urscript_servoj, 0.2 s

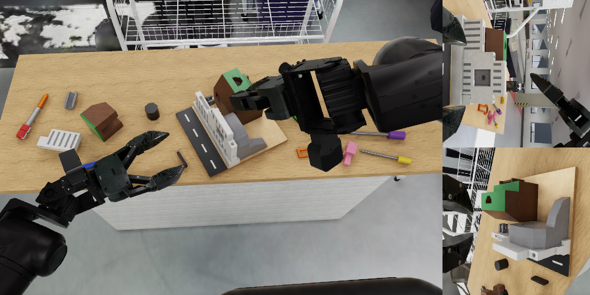R joints -76 -42 70 -108 59 -46 51, 526 -12 287, 57 40 -72, -52 85 7, 30. L joints -2 54 -29 -98 47 -14 -39, 459 132 188, 44 -90 -5, -90 -44 1, 78. Camera 136 55 827, 45 -2 -89, -5 -100 0
servoj([-1.3284, -0.7279, 1.2174, -1.8882, 1.0223, -0.8014, 0.8904]) # right
rq_move(175) # right
servoj([-0.0410, 0.9484, -0.5042, -1.7057, 0.8251, -0.2395, -0.6893]) # left
rq_move(46) # left

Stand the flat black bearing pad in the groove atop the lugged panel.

rq_move(173) # right
servoj([0.0620, 1.1154, -0.4597, -1.7710, 0.8507, -0.2159, -0.6360]) # left
rq_move(94) # left
